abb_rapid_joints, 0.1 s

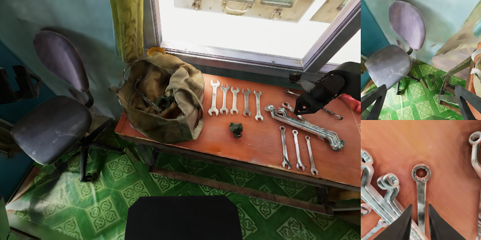R joints -47 60 66 -78 -67 15 70, 529 -412 26, 1 1 -100, 53 -85 0, 23. L joints 3 -30 20 124 28 11 -82, 491 412 210, 75 16 -65, 21 -98 0, 99. Torso joints 80. Base. Camera 219 25 501, 50 -2 -87, -2 -100 1
T_ROB_R: MoveAbsJ [-46.5,59.8,66.4,-77.9,-67.5,14.7,69.6], vmax, fine, tool0;
T_ROB_R: g_MoveTo 23.1;
T_ROB_L: MoveAbsJ [2.7,-30.3,20.4,123.5,27.7,10.7,-82.4], vmax, fine, tool0;
T_ROB_L: g_MoveTo 99.4;
Set_torso [80.0];
Set_base [0.0,0.0,0.0];

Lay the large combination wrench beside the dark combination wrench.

T_ROB_R: MoveAbsJ [-46.5,59.8,66.4,-77.2,-67.5,14.7,68.8], vmax, fine, tool0;
T_ROB_R: g_MoveTo 23.6;
T_ROB_L: g_MoveTo 99.3;
